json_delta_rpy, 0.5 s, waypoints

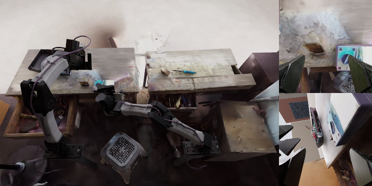R 365 209 76, 93 23 -28, -27 -8 -96, 86. L 490 320 158, 61 -3 -79, -3 -100 1, 86. Camera -183 -17 908, 53 -3 -85, -3 -100 1

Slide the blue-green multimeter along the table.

{"right": {"position": {"x": 4.2, "y": -3.2, "z": -31.1}, "rotation": {"roll": -1.1, "pitch": 0.4, "yaw": 0.0}, "grip": 1.00}, "left": {"position": {"x": 18.3, "y": -63.9, "z": -48.3}, "rotation": {"roll": 1.1, "pitch": 5.4, "yaw": 2.2}, "grip": 1.00}}
